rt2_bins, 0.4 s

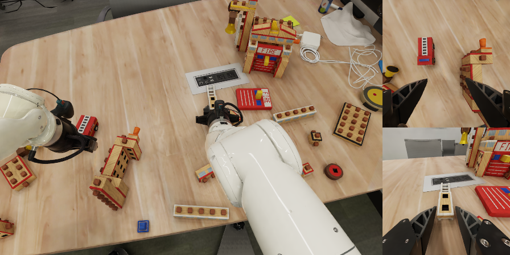R 649 -250 20, 86 -16 -49, -19 -98 -1, 37. L 537 185 143, 24 -12 -96, -46 -89 0, 81. Camera 171 -46 744, 50 -12 -86, -24 -97 0

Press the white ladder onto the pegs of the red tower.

0 128 128 128 127 129 129 255 128 128 128 128 128 128 24
